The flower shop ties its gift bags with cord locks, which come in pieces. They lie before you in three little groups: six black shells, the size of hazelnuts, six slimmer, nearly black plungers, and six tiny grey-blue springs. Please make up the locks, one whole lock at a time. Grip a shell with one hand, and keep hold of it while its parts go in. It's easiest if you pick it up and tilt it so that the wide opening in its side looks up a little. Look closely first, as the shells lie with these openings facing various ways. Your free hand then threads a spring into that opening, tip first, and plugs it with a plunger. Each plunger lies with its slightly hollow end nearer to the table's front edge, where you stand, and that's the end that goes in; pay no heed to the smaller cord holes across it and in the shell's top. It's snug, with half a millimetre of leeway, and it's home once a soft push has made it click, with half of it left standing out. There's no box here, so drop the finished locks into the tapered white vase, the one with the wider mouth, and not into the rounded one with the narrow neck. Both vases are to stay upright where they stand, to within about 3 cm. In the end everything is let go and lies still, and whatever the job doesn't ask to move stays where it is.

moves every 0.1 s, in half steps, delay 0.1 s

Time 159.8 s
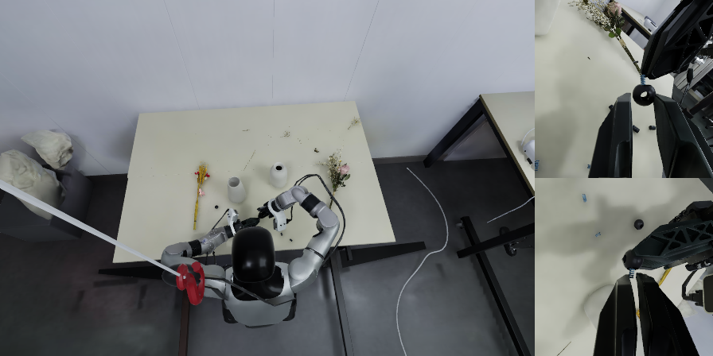C563 R493760344440579486431441458002e550716324 L492766344591508541537440430015e420736298

hold
hold
R500498498
R500500496
R498502496
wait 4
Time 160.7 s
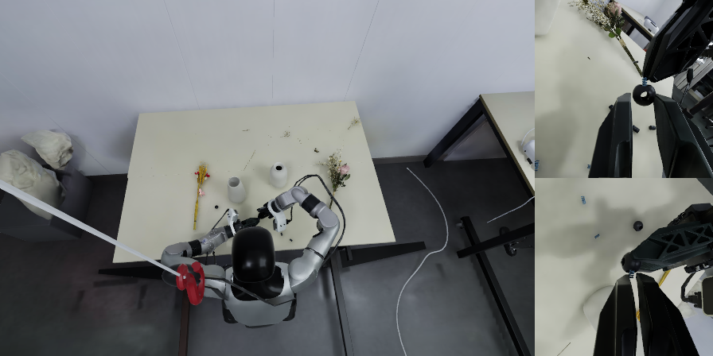C563 R493760343440579486431441458002e550716324 L492766344591508541537440430015e420736298

R502502500502500500514
R502500500502500500507
hold
hold
hold
hold
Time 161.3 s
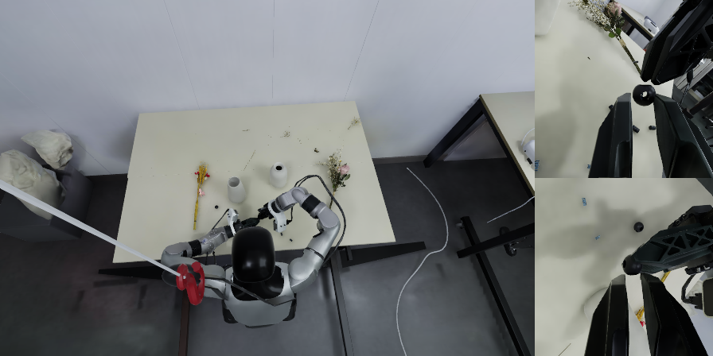C563 R493760343440579486431441458008e551716324 L492766344591508541537440430015e420736298

hold
R502494504
R503490506
R509488509496504496507
R515486511495510492507
R527500508486522479500
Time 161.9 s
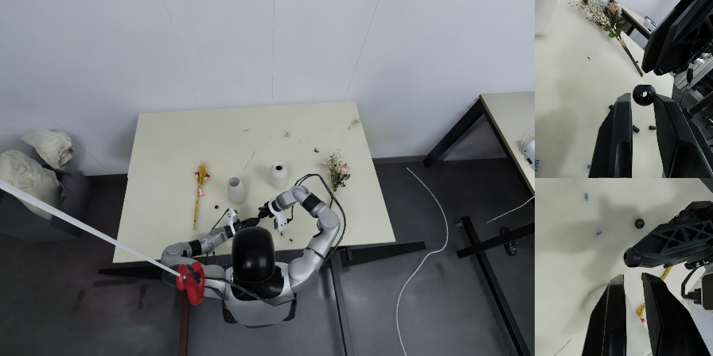C563 R494759344441580487430442458012e550715324 L492766344591508541537440430015e420736298

R540516505481532468500
R550534506475542460500
R558544505474546456500
R560554503472546455500
R560558501472546455500
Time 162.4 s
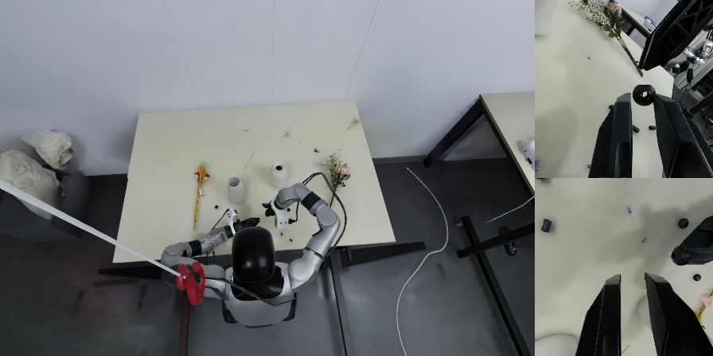C563 R504764346464592488408462489014e549712324 L492766344591508541537440430015e420736298

R556558501476544458500
R554556501478544458500
R542552500479538464500
R534548499481534468500
R524540500488522477500
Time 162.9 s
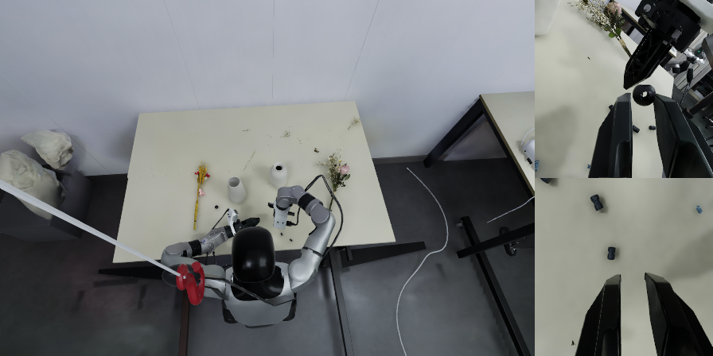C563 R512775347484597481402488518014e546714326 L492766344591508541537440430015e420736298

R518536502493514485500
R512522501497508492500
R508512501498504496500
R506504501
R506504501
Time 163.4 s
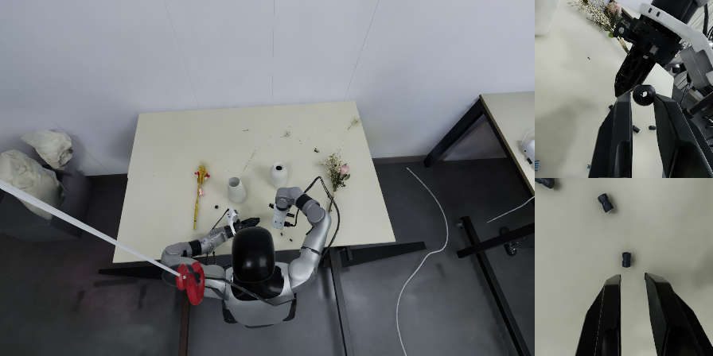C563 R514780347490597478404496526014e543717327 L492766344591508541537440430015e420736298

R506504499
R506504499
R502504498
hold
hold
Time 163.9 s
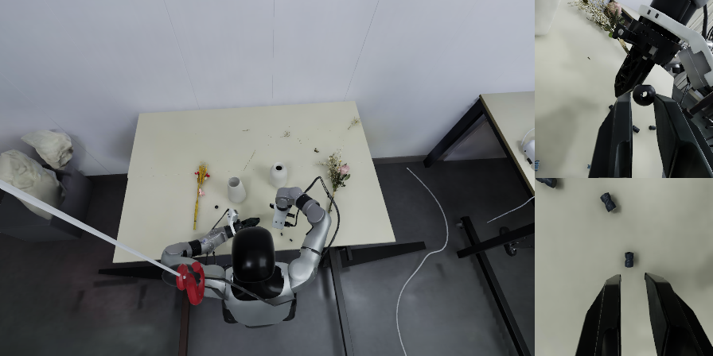C563 R514780347491597478404497526014e543717327 L492766344591508541537440430015e420736298

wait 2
R500506500
R500510500
R500518502
R502522502
R502524502
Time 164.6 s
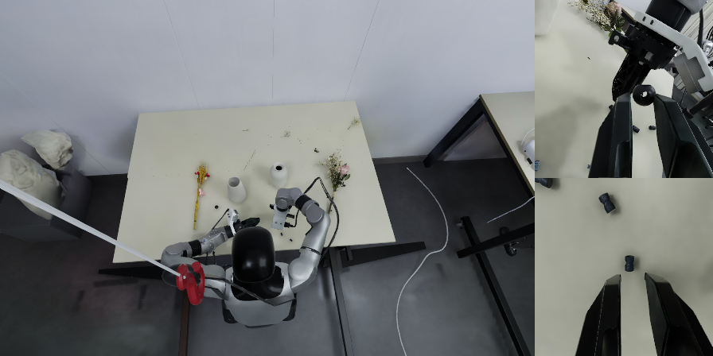C563 R514783347491597477404497526014e542719328 L492766344591508541537440429015e420736298

R502522502
R500518502
R502514502
R502508502
R502504502
